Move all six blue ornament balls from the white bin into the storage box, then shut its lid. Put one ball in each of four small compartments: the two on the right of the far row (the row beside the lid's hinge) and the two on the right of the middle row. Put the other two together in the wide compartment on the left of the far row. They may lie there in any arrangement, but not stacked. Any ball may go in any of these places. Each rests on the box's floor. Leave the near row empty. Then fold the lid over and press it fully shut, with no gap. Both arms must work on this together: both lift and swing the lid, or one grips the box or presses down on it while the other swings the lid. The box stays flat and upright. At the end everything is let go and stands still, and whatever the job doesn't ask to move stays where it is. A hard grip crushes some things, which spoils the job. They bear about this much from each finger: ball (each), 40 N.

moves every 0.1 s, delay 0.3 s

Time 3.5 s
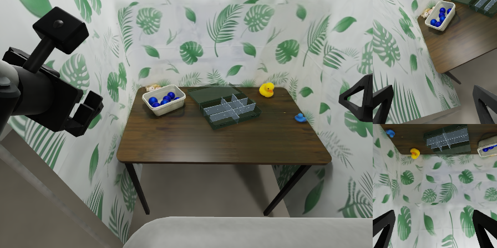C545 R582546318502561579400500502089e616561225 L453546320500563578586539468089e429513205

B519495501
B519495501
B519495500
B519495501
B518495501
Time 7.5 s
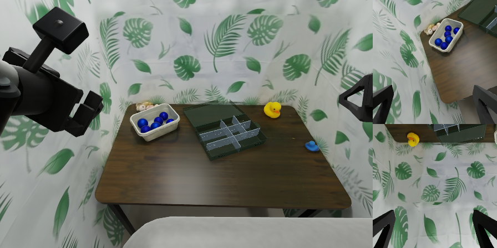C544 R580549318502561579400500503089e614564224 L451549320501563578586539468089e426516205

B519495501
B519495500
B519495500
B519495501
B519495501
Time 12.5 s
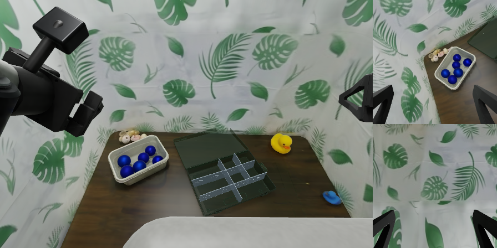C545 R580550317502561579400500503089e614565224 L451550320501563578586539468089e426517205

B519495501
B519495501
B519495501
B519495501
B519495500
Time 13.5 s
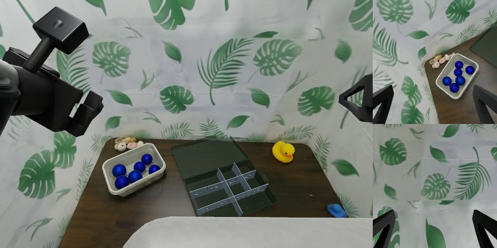C545 R580551316502561579400500502089e614566223 L451551318500563578586539468089e426518203

B519495501
B519495501
B519495501
B514496500
B509497500
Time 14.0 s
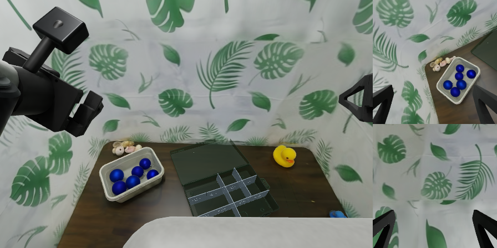C545 R581550316503561579400500503089e614565222 L452551319501563578586539468089e426517203

hold
hold
hold
hold
L500505501499502503472
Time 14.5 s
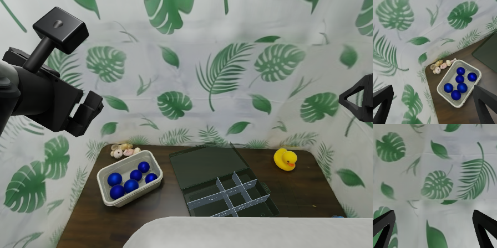C544 R577547320503561579400500503089e610562227 L448547323501563578586539467089e422514208

L500510502498505506472
L501517504496509510486
L501520505495511512500
L500522506494512513500
L500522507494513513500
L501523507494514513500
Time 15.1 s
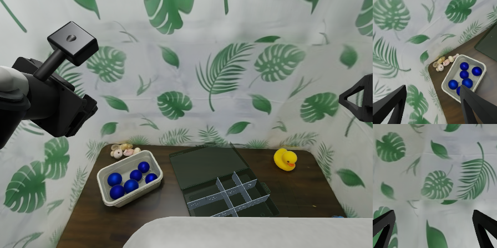C544 R577547320503561579400500503089e610562227 L447552324500565576579547459060e422513210

L501524507494514513500
L501524507494514513500
L501524506494515513500
L501525506494515512500
L500525506494515512500
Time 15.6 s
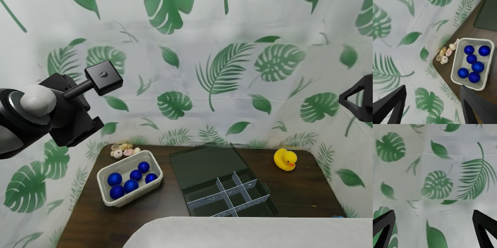C544 R577547320503561579400500503089e610562227 L447563327500572569554558439060e421507216

L501525505493515512500
L501525505493515512500
L501525505493516512500e495495524
L500526505493516511500e493499523
L501529502492515509500
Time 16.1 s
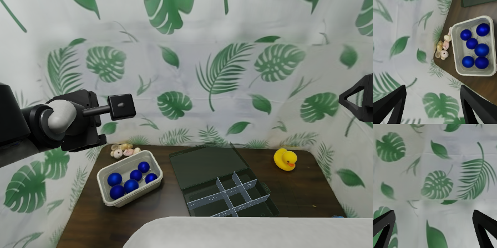C544 R577547320503561579400500503089e610562227 L447575331500579562523560423060e421501226

L500531500492516509500
L501526505493517510500
L500526504493517510500
L501526504493517510500e495504525
L500527503493517510500e494508523
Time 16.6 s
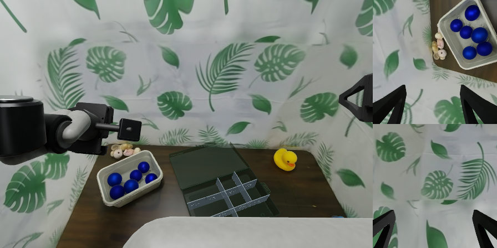C544 R577547320503561579400500503089e610562227 L447587334501584554488553416060e420499238

L500528501492517508500
L498530500492516508500
L501526504493518508500
L502526504493518508500
L501525504493518508500e499510525
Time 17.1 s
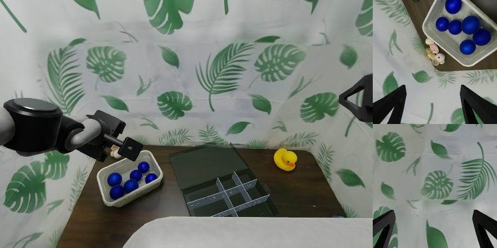C544 R577547320503561579400500503089e610562227 L446599337501590544455540420060e419500251

L501526504493519507500e498513524
L499527502493518506500
L498528501493518507500
L503526504493519506500
L504525506494519505500
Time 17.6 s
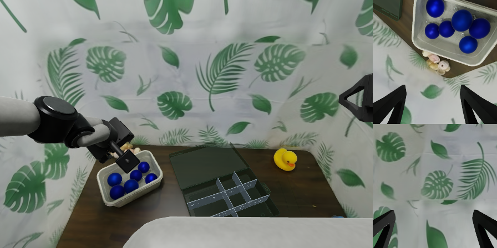C544 R577547320503561579400500503089e610562227 L446610340501594535427524436060e420503265

L504524506494519504500
L504524504494519504500
L504524506494520504500
L504524505494520503500
L504525505494519502500e509520524
